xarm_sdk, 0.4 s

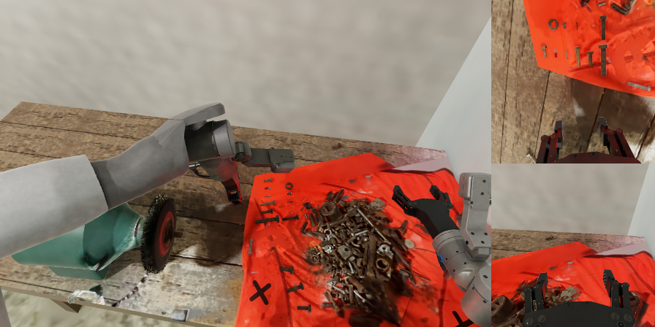R 576 -233 167, 96 13 -25, 14 -99 1, 72. L 544 156 141, 37 -11 -92, -90 -27 -33, 46. Camera 121 71 710, 66 10 -75, 15 -99 0
right.set_servo_cartesian([576.0, -233.0, 167.3, 178.2, -75.6, 9.7])
right.set_gripper_position(850)
left.set_servo_cartesian([543.6, 155.9, 140.7, -160.3, -11.6, -77.3])
left.set_gripper_position(535)

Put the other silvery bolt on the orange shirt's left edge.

left.set_servo_cartesian([547.4, 161.6, 144.4, -160.0, -10.6, -77.7])
left.set_gripper_position(540)
